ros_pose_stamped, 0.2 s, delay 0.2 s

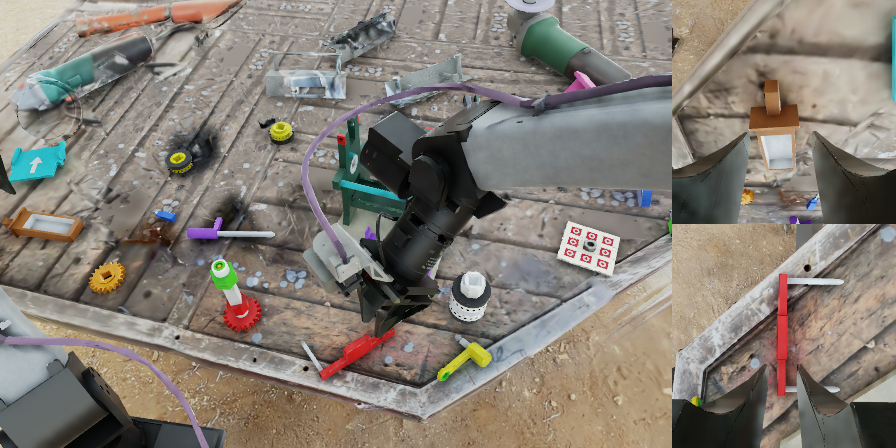R 169 34 54, -49 52 -71, 74 67 -2, 21. L 305 627 59, 3 9 -100, 100 -5 3, 46. Camera -82 1 558, 61 15 -78, 15 -99 -8
right_pose: {position: {x: 0.1688, y: 0.0342, z: 0.0543}, orientation: {x: -0.379, y: -0.843, z: -0.147, w: 0.354}}
right_gripper: {position: 0.0211}
left_pose: {position: {x: 0.3048, y: 0.6269, z: 0.0590}, orientation: {x: -0.723, y: -0.690, z: -0.044, w: 0.022}}
left_gripper: {position: 0.0465}

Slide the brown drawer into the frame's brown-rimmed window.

right_gripper: {position: 0.0213}
left_pose: {position: {x: 0.2991, y: 0.6282, z: 0.0495}, orientation: {x: -0.713, y: -0.700, z: -0.030, w: 0.024}}
left_gripper: {position: 0.0457}
